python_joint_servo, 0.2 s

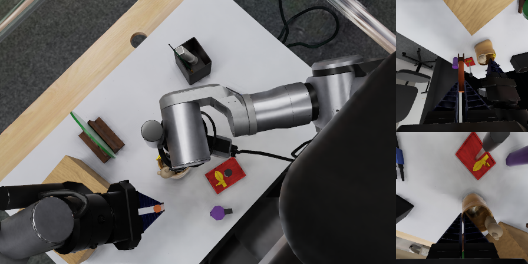R joints -32 -6 47 -82 -17 87 112, 285 6 69, 0 0 -100, -54 84 0, 6. L joints -65 65 -91 -99 118 50 11, 222 133 178, -33 -43 -84, 78 -62 0, 15. Camera 176 60 995, 11 -12 -99, -74 -68 0
right.servo_j([-0.558, -0.104, 0.819, -1.427, -0.301, 1.519, 1.959])
right.gripper.move(0.006)
left.servo_j([-1.138, 1.131, -1.586, -1.720, 2.060, 0.876, 0.186])
left.gripper.move(0.015)

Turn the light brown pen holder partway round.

right.servo_j([-0.612, -0.147, 0.895, -1.418, -0.375, 1.486, 2.024])
right.gripper.move(0.000)
left.gripper.move(0.000)
